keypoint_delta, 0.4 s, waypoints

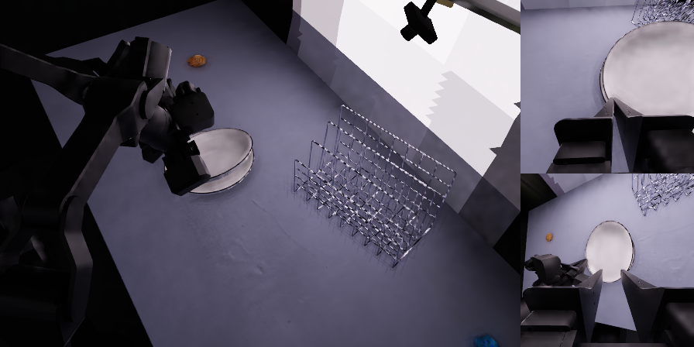R -125 633 579, 24 85 46, 43 33 -84, 26. L -160 752 713, 68 73 9, 21 -8 -97, 0. Camera 791, 0 77 63, 100 0 0

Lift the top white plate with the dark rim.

R497502501504499498500496506 L501511498495504500494504500
